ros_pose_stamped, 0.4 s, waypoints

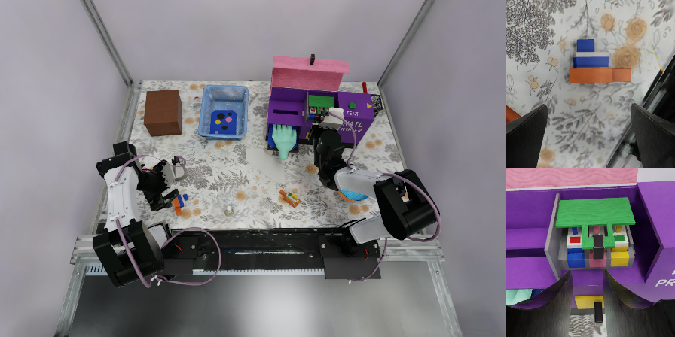R 396 -213 183, 99 -11 -4, -11 -99 -3, 27. L 158 308 99, 21 -45 -87, -91 -41 -1, 82. Camera -193 41 940, 47 -2 -88, -1 -100 2
right_pose: {position: {x: 0.3961, y: -0.2130, z: 0.1827}, orientation: {x: 0.718, y: -0.049, z: 0.693, w: 0.029}}
right_gripper: {position: 0.0269}
left_pose: {position: {x: 0.1580, y: 0.3080, z: 0.0994}, orientation: {x: 0.809, y: -0.528, z: 0.218, w: 0.137}}
left_gripper: {position: 0.0822}

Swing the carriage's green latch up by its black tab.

right_pose: {position: {x: 0.3924, y: -0.2137, z: 0.1708}, orientation: {x: 0.731, y: -0.035, z: 0.681, w: 0.033}}
right_gripper: {position: 0.0256}
left_pose: {position: {x: 0.1580, y: 0.3079, z: 0.0994}, orientation: {x: 0.809, y: -0.528, z: 0.218, w: 0.136}}
left_gripper: {position: 0.0809}
